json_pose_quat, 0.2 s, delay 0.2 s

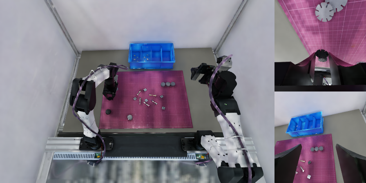R 311 -282 323, 98 7 -17, 2 -96 -28, 84. L 302 244 47, -5 12 -99, -11 -99 -11, 29. Camera -156 14 957, 48 4 -88, 1 -100 -4
{"right": {"position": [0.311, -0.282, 0.323], "rotation": [0.113, -0.762, 0.082, -0.632], "gripper": 0.084}, "left": {"position": [0.302, 0.244, 0.047], "rotation": [0.058, -0.996, 0.056, 0.027], "gripper": 0.029}}

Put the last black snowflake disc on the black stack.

{"right": {"rotation": [0.113, -0.762, 0.082, -0.633]}, "left": {"position": [0.301, 0.242, 0.058], "rotation": [0.056, -0.994, 0.095, 0.000], "gripper": 0.024}}
